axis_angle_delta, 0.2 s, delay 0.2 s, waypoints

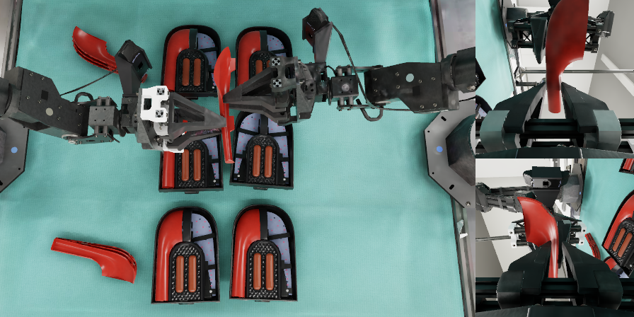R 34 -9 209, -4 99 -15, -1 -15 -99, 13. L -6 11 216, 0 -100 4, 4 4 100, 19. Camera -192 -10 791, 23 -1 -97, 1 -100 1

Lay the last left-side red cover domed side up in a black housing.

right position: -0.2 0.1 0.3; rotation: 0.36 -0.69 0.63 1.0; gripper: 0.9
left position: 0.1 0.1 0.2; rotation: -0.77 0.17 0.62 0.8; gripper: 0.0
